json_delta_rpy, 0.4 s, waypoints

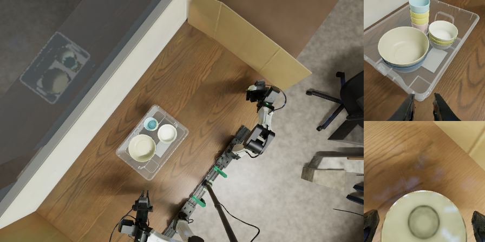R 128 -660 91, 48 -44 -76, -67 -74 1, 90. L 281 208 260, 48 -73 -49, -83 -55 1, 20. Camera 307 -146 1443, 5 -6 -100, -79 -61 0

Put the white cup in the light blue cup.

{"right": {"position": {"x": -1.9, "y": 3.5, "z": -8.7}, "rotation": {"roll": 1.5, "pitch": 0.4, "yaw": -0.5}, "grip": 0.96}, "left": {"position": {"x": 0.1, "y": 0.0, "z": 0.2}, "rotation": {"roll": 0.0, "pitch": -0.2, "yaw": -0.1}}}
